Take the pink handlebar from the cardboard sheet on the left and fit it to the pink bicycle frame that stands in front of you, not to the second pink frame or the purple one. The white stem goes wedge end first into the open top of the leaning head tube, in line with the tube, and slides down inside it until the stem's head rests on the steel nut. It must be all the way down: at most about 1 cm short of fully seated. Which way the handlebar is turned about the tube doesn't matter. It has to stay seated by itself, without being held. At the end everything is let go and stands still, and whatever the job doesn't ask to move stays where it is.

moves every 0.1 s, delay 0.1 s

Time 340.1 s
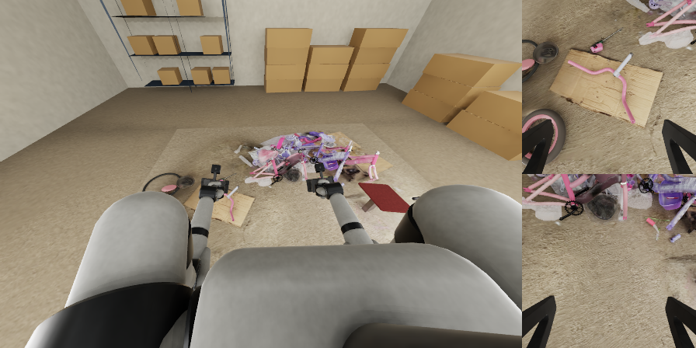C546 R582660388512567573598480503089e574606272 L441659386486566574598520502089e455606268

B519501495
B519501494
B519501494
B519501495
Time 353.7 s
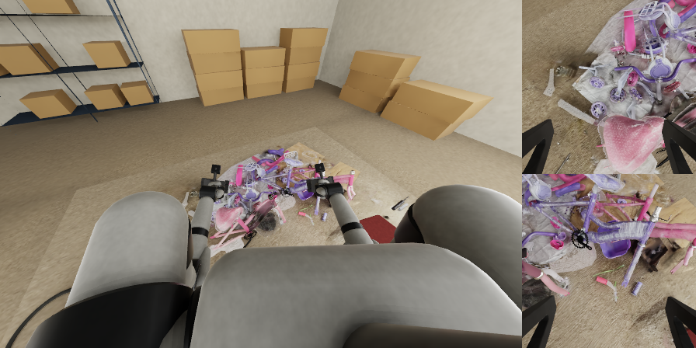C546 R582661388512567573598480503089e574606272 L441659385486565574598520502082e455606267

R499517501503496502500 L486517470499502499474
R498523503505494504500 L479527455497503498494
R500528501505493504500 L475533447496503499500
R502526501505494503500 L477532447497503499500
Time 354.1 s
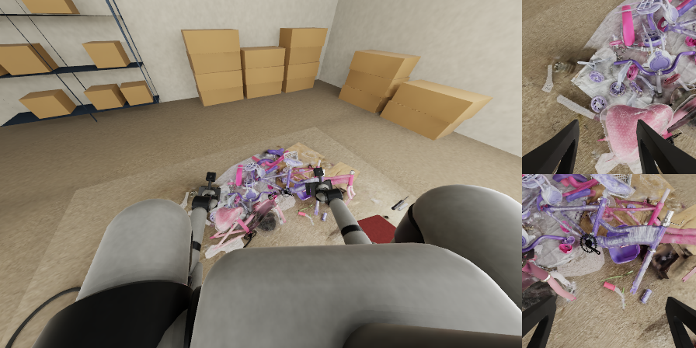C546 R580668389504564577598485508089e574606272 L435665374488566574598518499047e452608258

R500525502505494503500 L479529449498504499500
R498521506506494503500 L480529450497504499500
R497520508507494504500 L479529449497504499500
R497520507506493504500 L480528450498504498500
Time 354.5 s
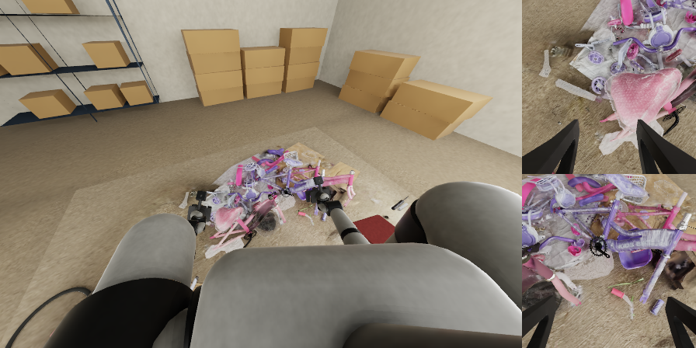C546 R581681388494559581598488516089e573604277 L427676354493568573598517494047e448608242

R496520507506493504500 L479529449497503498500
R491515509505494505500 L479530449497503498500
R486509513505495504500 L488522468498503499500
R489516507504495503500e492526503 L490524469498503499500
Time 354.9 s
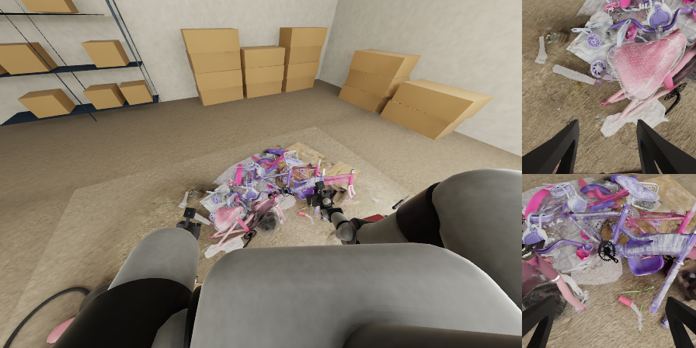C546 R581685388485554583597493523089e569597289 L418682336497570571598515490047e445605229

R498514504504497502500e494523501 L496514482
R500517503504497502500e495525502 L486521470498502500500
R495514504504496502500 L496518479
R492518503503495502500 L487524469498502500500
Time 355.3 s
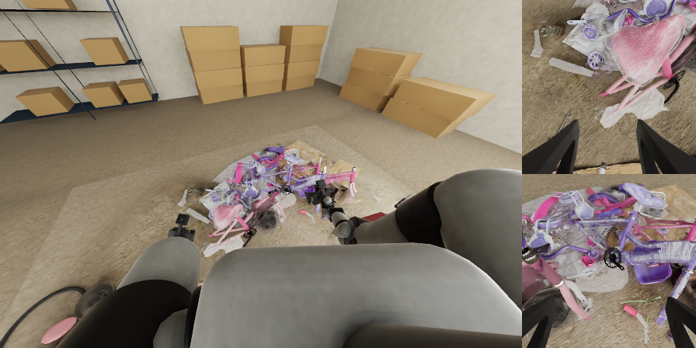C546 R580682390479549585596494527089e568597290 L415679327499571571598514487047e444602221

R498515503503497502500 L495517481
R500518501503497502500 L488523470498502499500
R502514503504498502500 L496517480499502498500e507520484
R503519501503497502500 L487523471499502499500e510522481
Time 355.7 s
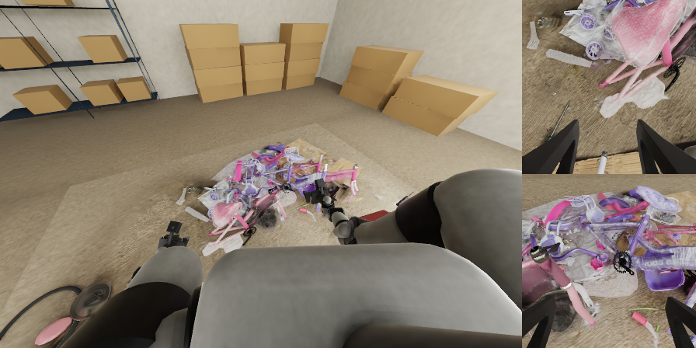C546 R577680390473546585595497532089e568597290 L410676318502572570598513485047e444599214

R503514503504497502500 L496518481
R503518501503497502500 L489525470498502499500
R503515502504498502500 L495519480
R502518501503497502500 L489525472498501499500e515527487
